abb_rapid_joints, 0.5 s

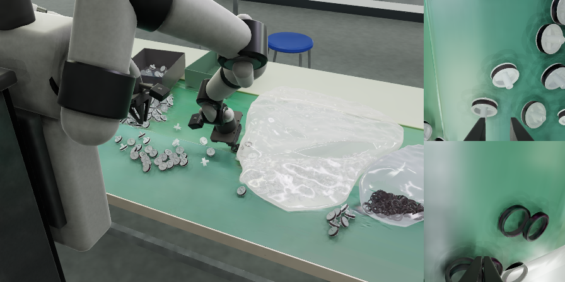R joints -61 23 -95 -72 15 36 -12, 505 -143 15, 45 -4 -89, 89 6 45, 1. L joints -59 42 -78 -98 10 37 -47, 424 107 77, 1 -17 -99, -100 5 -2, 14. Camera -441 -506 692, 76 34 -55, 41 -91 0
T_ROB_R: MoveAbsJ [-60.5,22.7,-94.7,-71.8,14.6,36.4,-11.6], vmax, fine, tool0;
T_ROB_R: g_MoveTo 1.3;
T_ROB_L: MoveAbsJ [-59.0,42.4,-78.1,-98.3,9.7,37.2,-46.9], vmax, fine, tool0;
T_ROB_L: g_MoveTo 14.4;

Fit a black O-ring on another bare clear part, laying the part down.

T_ROB_R: MoveAbsJ [-61.8,23.4,-95.0,-73.9,15.3,37.4,-12.1], vmax, fine, tool0;
T_ROB_R: g_MoveTo 0.0;
T_ROB_L: MoveAbsJ [-59.9,43.1,-78.1,-99.1,10.1,37.6,-47.4], vmax, fine, tool0;
T_ROB_L: g_MoveTo 15.1;
